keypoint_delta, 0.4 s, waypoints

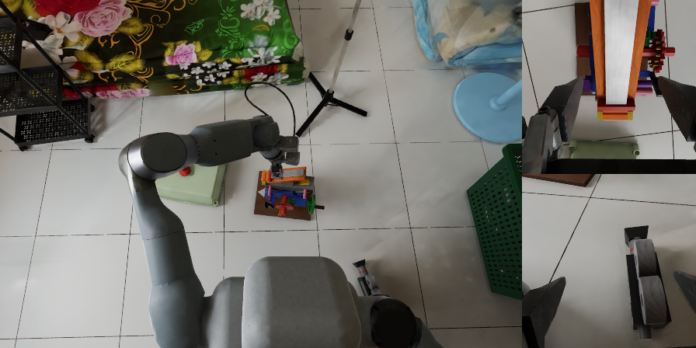R 424 1354 -27, -31 64 71, 94 8 33, 92. L 81 1174 414, 25 97 -3, -11 0 -99, 63. Camera 1515, 0 95 32, 100 0 0

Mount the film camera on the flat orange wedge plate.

R543522453522528492515508487 L499500500499500497500500506
